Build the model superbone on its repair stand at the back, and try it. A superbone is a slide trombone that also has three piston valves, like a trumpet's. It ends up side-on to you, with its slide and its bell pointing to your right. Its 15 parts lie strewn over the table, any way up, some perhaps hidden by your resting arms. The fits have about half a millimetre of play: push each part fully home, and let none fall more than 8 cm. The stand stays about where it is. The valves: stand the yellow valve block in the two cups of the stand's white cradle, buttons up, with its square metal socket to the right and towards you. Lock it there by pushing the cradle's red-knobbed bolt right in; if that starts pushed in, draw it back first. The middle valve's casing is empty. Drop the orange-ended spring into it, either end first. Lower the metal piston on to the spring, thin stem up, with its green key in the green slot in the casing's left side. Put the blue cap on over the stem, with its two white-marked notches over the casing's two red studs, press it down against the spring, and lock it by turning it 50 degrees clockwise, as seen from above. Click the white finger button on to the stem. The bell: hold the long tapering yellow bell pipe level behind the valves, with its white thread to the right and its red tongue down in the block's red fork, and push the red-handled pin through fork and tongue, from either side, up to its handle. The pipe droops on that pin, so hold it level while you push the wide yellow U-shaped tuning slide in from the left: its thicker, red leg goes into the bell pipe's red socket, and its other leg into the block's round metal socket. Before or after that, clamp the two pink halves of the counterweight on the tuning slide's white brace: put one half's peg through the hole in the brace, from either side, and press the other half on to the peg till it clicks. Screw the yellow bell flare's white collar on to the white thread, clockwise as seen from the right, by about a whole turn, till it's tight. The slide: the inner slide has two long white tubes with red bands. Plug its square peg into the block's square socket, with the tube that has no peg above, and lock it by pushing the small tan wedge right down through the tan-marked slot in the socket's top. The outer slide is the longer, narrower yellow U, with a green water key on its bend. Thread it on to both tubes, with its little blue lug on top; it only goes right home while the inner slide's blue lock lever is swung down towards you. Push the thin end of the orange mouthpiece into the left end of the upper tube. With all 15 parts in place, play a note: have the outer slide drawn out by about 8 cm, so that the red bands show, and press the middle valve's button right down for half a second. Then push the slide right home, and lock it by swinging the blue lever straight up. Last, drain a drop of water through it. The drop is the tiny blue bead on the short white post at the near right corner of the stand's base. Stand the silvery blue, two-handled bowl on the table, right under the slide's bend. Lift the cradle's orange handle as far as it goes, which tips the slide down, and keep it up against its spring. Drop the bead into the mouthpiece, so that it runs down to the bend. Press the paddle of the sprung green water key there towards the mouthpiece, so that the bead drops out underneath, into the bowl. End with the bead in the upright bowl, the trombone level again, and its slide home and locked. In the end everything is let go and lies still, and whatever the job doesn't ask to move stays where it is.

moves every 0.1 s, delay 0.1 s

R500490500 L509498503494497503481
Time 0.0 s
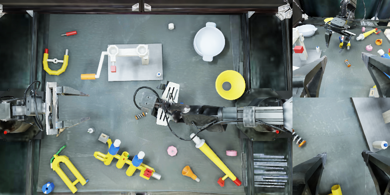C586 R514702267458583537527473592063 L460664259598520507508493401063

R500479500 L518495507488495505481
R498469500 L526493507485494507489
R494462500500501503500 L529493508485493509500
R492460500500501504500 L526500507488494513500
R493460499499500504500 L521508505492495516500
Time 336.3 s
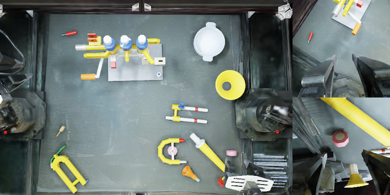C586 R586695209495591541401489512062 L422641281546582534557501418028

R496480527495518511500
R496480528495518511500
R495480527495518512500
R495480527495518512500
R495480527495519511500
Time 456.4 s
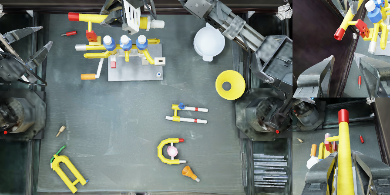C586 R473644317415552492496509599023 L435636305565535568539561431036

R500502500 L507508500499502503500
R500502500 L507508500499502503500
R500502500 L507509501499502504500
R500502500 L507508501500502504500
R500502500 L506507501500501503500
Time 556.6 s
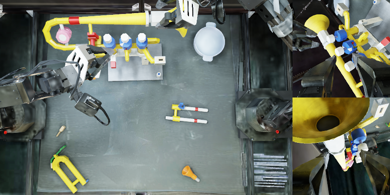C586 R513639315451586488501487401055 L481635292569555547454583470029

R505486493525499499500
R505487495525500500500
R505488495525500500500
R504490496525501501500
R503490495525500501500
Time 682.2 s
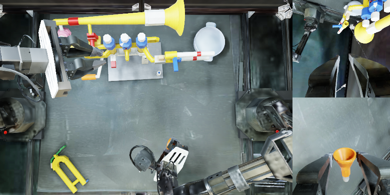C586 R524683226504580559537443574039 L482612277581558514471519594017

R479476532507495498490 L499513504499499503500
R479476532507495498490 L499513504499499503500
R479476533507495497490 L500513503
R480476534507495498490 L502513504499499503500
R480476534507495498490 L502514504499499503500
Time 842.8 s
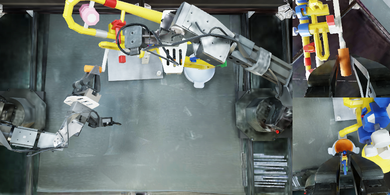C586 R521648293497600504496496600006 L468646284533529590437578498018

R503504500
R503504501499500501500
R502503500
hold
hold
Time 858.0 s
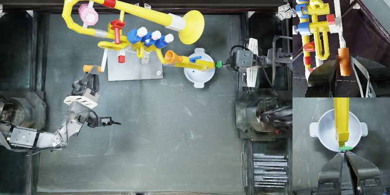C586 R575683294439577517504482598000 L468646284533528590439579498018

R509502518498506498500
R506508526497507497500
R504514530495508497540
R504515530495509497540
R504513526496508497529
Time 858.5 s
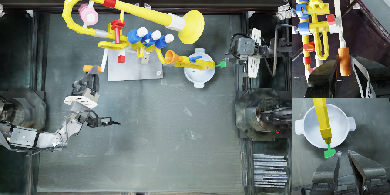C586 R576685304443580519511484598031 L468646284533528590439579498018

R504511522497507497509
R503509516497505498500 L497505500500500497514
R502508513497504498500 L494509500500500493506
R502507510498504499500 L492512500500500491500
R502506508498503499500 L490517500500499492500
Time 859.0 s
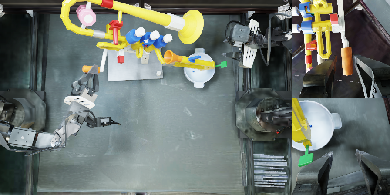C586 R577689311447582521517486598040 L467646284536524590446584499025

R502505506498503499500 L490520500500499493500
R501504505499503499500 L489521500500499494500
R501503502 L490522500500499495500
R500502500 L490522500500499495500
R500502499 L491523500500499495500
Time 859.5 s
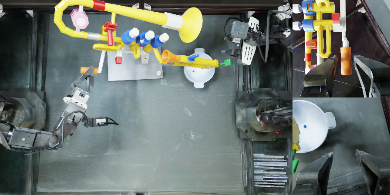C586 R577689313449583522520486597040 L463650284539519590457590500025

R500502499 L491523500500499495500
R500502499 L491523500500499495500
R500502499 L491523500500499496500
R500502499 L492522500500499496500
L492521500500499496500
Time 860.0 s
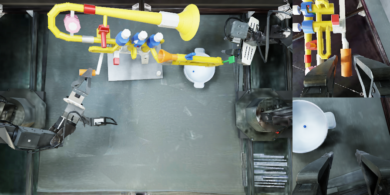C586 R577690313449583522520486597040 L461657284542514590469595500025

R500502499 L492521500500499495500
L492521500500499495500
L492520500501499495500
L492520500501499495500
L493519500501499496500
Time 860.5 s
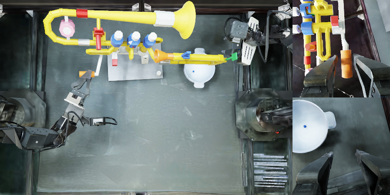C586 R577690313449583522520487597040 L459663284543509590481598500024

L493519500501499496500
L493518501501499495500
L493517501501499495500
L493513501
L492512501502498499500
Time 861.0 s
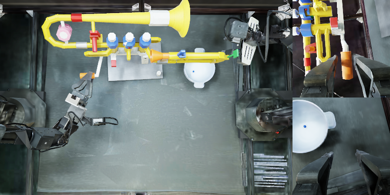C586 R577690313449583522520487597040 L458668284544505590490599499024

L493511501502498498500
L493510501
L493509501501499499500
L493509501501499498500
L493508501
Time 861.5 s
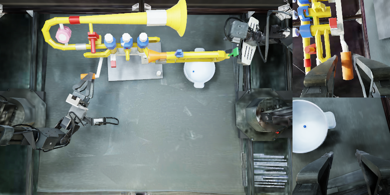C586 R577690313449583522520487597040 L458672284544503590495600499024

L493507501502499499500
L493506501
L493505501502499500500
L492504501
L491504502
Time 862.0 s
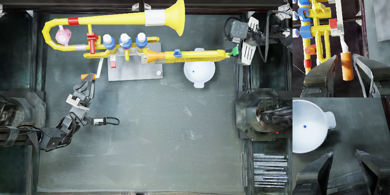C586 R577690313449583522520487597040 L458673284545501589498600500024

L492504501
L492504502
L492504502
L492504502
L492504502
L492504502
L492504502
L492504502
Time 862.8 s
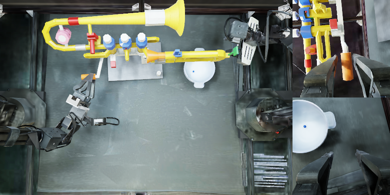C586 R577690313449583522520487597040 L458673284545500589498600501024

L492504502
L492504502
L492504502
L493504503500497501500
L495503503
L497502502
L497502502
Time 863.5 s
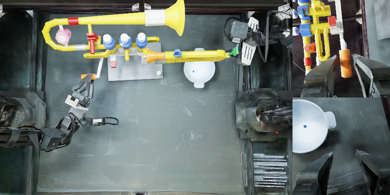C586 R577690313449583522520487597040 L457673284544500590498600501024

L498502502
L498501502
L498501501500499501514
L499501501500499500514
L498501502500499500509
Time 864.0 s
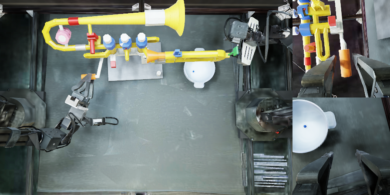C586 R577690313449583522520487597040 L456673284544500590498600501032

L498501502
L498501502
L499501502
L498501502
L494501493
L491501486
L492501487
L491501489
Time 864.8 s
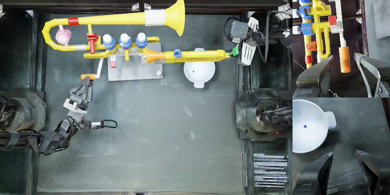C586 R577690313449583522520487597040 L455673279544500590498600501037

L490501491
L492501491
L493501493
L493500495
L493501495
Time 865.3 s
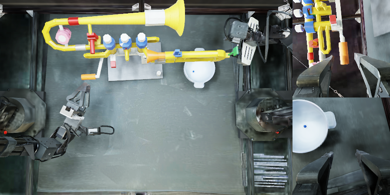C586 R577690313449583522520487597040 L453673275544500590498600501037

L494500496
L495500496
L495500497
L495500497
L497500499
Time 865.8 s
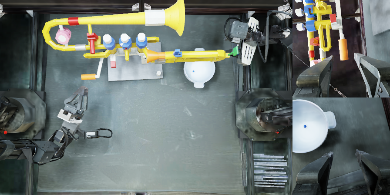C586 R577690313449583522520487597040 L451673273544500590498600502037

L498500500
L498501501
L498500502
L498500502
L498501502
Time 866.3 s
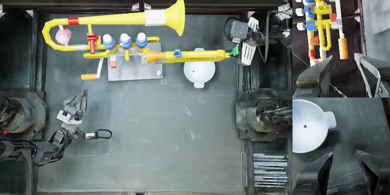C586 R577690313449583522520487597040 L451673272544500590497600502037

L499501502
hold
hold
L498500502
L498501502
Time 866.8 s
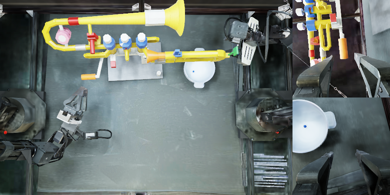C586 R577690313449583522520487597040 L451673272544500590497600502037

hold
hold
hold
hold
hold
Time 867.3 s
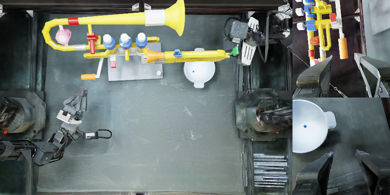C586 R577690313449583522520487597040 L451673272543500590497600501037

done
